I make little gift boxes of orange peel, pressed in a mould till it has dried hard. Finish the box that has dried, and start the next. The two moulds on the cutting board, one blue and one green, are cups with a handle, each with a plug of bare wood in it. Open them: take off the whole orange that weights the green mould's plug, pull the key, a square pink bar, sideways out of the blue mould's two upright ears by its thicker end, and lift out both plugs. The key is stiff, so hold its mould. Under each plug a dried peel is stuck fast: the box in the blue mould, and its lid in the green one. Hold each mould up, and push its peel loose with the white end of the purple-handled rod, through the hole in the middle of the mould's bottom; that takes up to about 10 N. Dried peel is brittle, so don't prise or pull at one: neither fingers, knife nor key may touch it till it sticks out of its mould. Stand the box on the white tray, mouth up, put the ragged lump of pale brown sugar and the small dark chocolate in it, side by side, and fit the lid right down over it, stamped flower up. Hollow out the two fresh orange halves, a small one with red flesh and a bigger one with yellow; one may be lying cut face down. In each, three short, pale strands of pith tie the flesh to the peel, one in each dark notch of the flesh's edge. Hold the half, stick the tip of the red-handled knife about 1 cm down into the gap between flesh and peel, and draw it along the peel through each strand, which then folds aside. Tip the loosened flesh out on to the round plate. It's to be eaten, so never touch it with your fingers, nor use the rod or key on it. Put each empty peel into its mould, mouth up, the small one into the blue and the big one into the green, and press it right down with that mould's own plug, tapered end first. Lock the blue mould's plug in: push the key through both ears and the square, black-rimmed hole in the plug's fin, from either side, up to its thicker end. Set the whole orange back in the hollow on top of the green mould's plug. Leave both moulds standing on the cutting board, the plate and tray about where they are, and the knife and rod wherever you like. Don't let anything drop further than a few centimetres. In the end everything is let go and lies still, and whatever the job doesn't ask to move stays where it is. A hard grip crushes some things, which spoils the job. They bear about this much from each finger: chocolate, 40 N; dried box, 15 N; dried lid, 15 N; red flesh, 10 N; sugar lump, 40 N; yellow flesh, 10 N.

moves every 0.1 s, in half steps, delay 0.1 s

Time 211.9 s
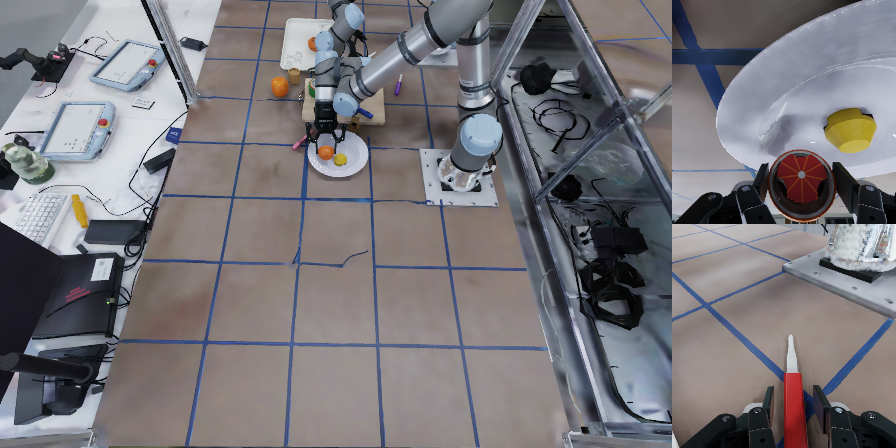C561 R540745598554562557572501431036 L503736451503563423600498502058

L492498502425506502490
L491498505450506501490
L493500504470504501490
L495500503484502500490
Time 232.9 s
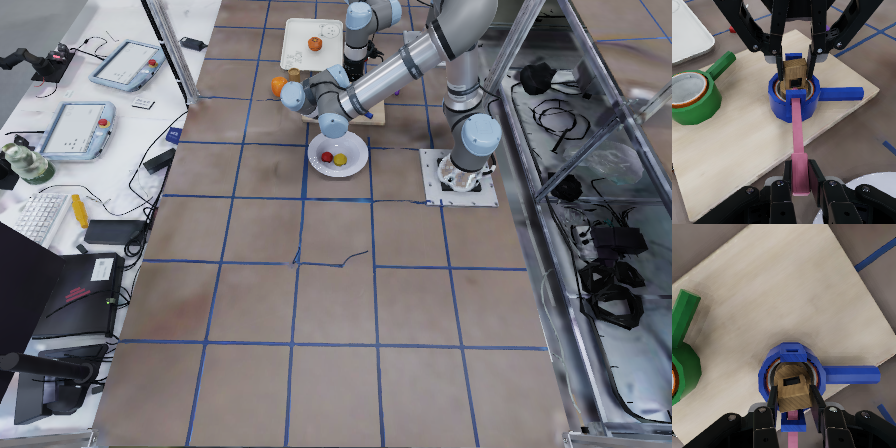C561 R525728518500600500582500442029 L508731493539575554581501441015

hold
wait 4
L504502507502498499490
L509502511503500498490
L513504518504500495490
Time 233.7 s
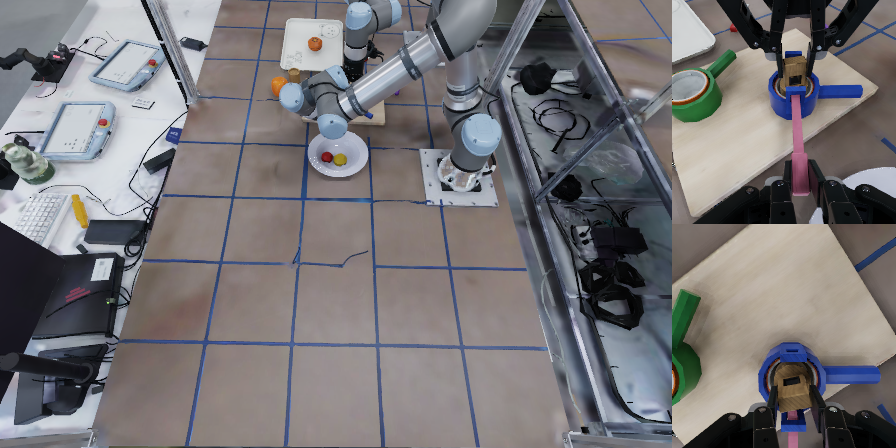C561 R525728518500600500582500442029 L507731493539574554581501442015

L516504523504500495490
L515504521
L516504523
L518502522
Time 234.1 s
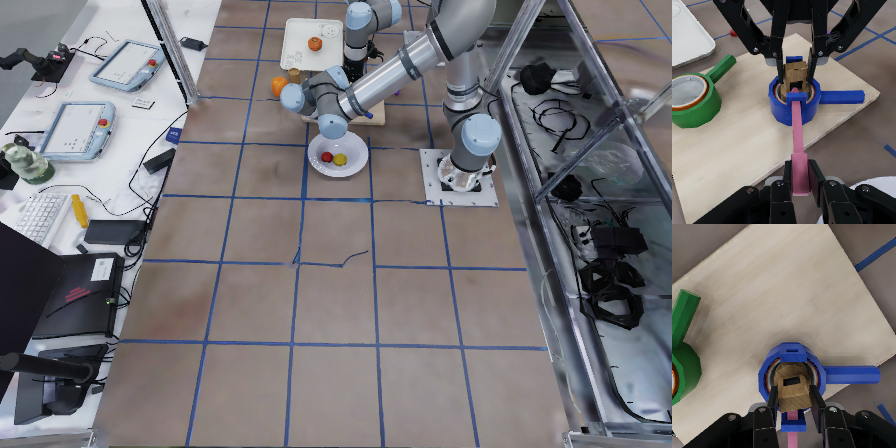C561 R525728518500600500582500442029 L509731495540573556581500441015

L513502518
L514500520
L515498521
L513498518
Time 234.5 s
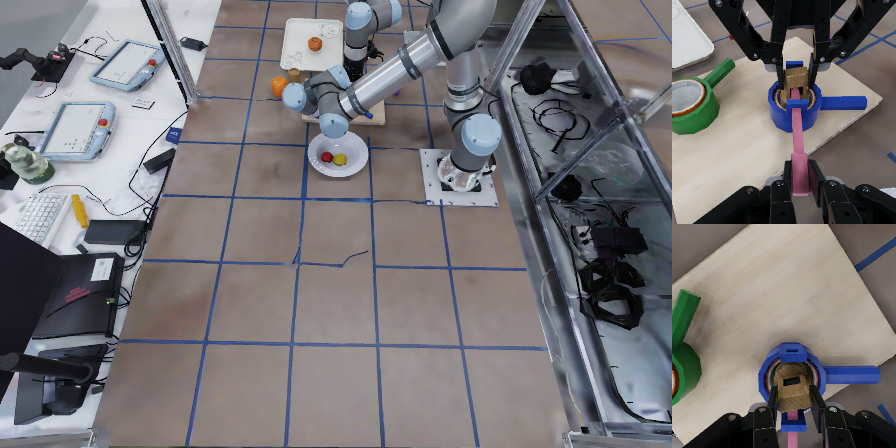C561 R525728518500600500582500442029 L510731498540573556581500442015

L515498521
L516498523
L513498518
L514498520
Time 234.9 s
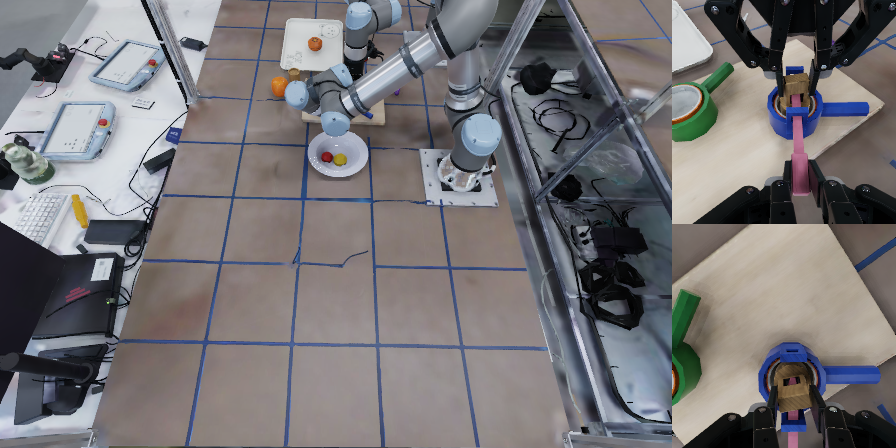C561 R525728518500600500582500442029 L512731500540573556581500442015

L515498521
L513498518
L518498522
L519498524498500501490
